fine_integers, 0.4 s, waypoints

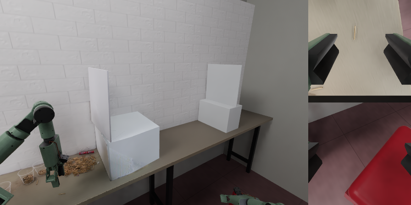R 739 -423 -144, 75 0 -66, 2 -100 2, 75. L 610 428 100, 1 0 -100, -97 -23 -1, 50. Base. Camera 89 2 609, 96 1 -29, 1 -100 0
73915,-42275,-14428,28531,412,12985,7540,60977,42804,10011,-24607,19474,-104,4970,0,0,0

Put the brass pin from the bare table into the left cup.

73922,-42221,-14441,28545,420,12971,7540,60979,42805,10015,-24712,19430,-113,5202,352,-96,-82
